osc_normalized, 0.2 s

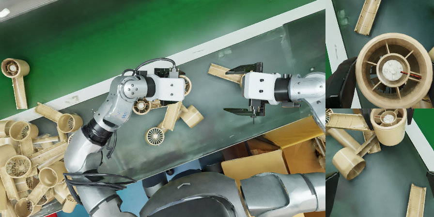R 206 -175 184, 27 67 -69, 92 -40 -3, 80. L 259 -79 119, -17 -76 -63, -92 35 -17, 56. Camera 222 -10 699, -1 0 -100, -33 -94 0

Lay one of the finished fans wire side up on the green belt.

[0.007, 0.046, 0.014, 0.118, 0.059, -0.145, -0.95, 0.000, 0.000, 0.000, 0.000, 0.000, 0.000, 0.09]
